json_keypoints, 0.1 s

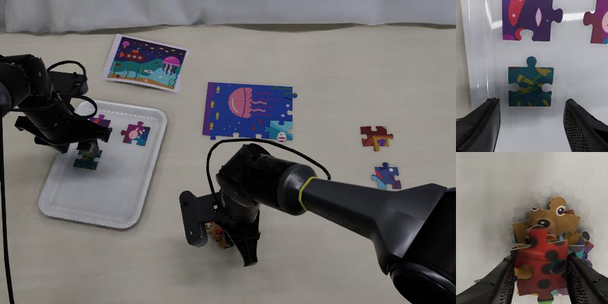R 234 -10 46, 1 5 -100, 97 22 2, 39. L 382 283 56, 3 -7 -100, -17 -98 6, 53. Camera 4 -1 754, 47 0 -88, 1 -100 0
{"right": {"points": [232.7, -16.1, 165.8, 205.2, -16.5, 45.4, 262.4, -3.4, 46.6]}, "left": {"points": [378.0, 290.9, 176.1, 375.4, 246.6, 58.7, 388.1, 318.7, 54.1]}}

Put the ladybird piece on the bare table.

{"right": {"points": [235.4, -37.9, 168.0, 211.8, -37.4, 47.4, 264.0, -26.4, 49.0]}, "left": {"points": [378.0, 290.8, 175.9, 375.3, 246.7, 58.5, 388.0, 318.6, 54.0]}}
